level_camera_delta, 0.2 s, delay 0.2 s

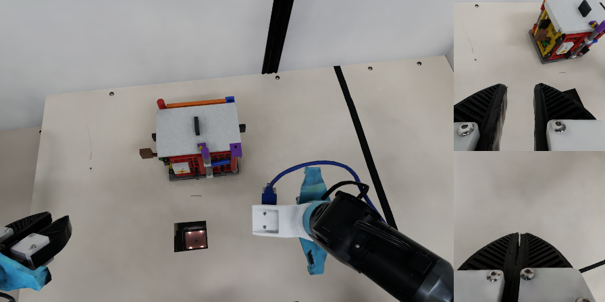R 143 587 137, 4 96 28, 0 -28 96, 0. L -267 488 100, 35 63 70, 94 -26 -24, 23. Camera 686, 0 91 42, 100 0 0

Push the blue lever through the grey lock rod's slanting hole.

R519500474484531524501 L500500500500500500501
